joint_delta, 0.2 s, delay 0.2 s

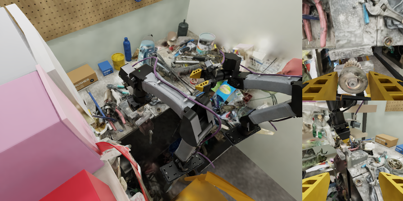R joints 8 69 35 21 -67 -11, 273 -8 251, 25 96 -9, 97 -25 -2, 65. L joints 17 90 87 -76 2 8, 298 285 199, 18 2 -98, 15 -99 1, 38. Camera -105 425 827, 52 -27 -81, -45 -89 0

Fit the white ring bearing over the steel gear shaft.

L499508510485494502495
